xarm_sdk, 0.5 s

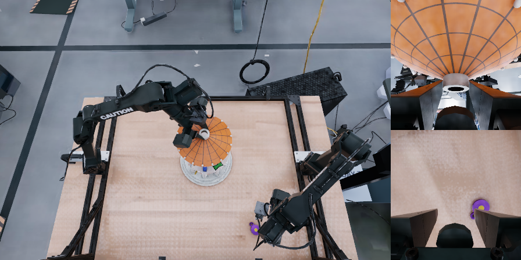R -205 -263 88, 0 0 -100, -93 36 0, 53. L 54 -6 296, -22 -60 -77, 94 -35 0, 36. Camera -265 1 1040, 41 3 -91, 1 -100 -2
right.set_servo_cartesian([-205.3, -262.6, 88.1, 179.8, -0.3, -111.1])
right.set_gripper_position(567)
left.set_servo_cartesian([53.6, -5.8, 296.1, -179.9, 39.4, 69.8])
left.set_gripper_position(378)

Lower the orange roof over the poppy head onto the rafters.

right.set_servo_cartesian([-205.3, -262.8, 88.3, 179.8, -0.3, -111.0])
right.set_gripper_position(572)
left.set_servo_cartesian([47.7, -14.4, 291.6, -180.1, 40.0, 68.8])
left.set_gripper_position(0)
